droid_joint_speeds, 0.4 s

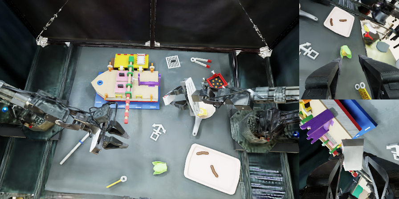R joints -15 -13 54 2 -3 123, 92 -93 126, 19 74 -64, -69 -37 -63, 35. L joints -17 -17 49 -25 -8 -6, -108 68 202, -22 -87 -43, -89 1 45, 29. Camera -208 -18 899, 35 2 -94, 6 -100 0

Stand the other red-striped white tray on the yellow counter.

[0.33, 0.17, -0.03, 0.47, -0.60, -0.39, 0.61, -0.14, 0.15, 0.13, -0.28, -0.72, 0.04, 0.55]
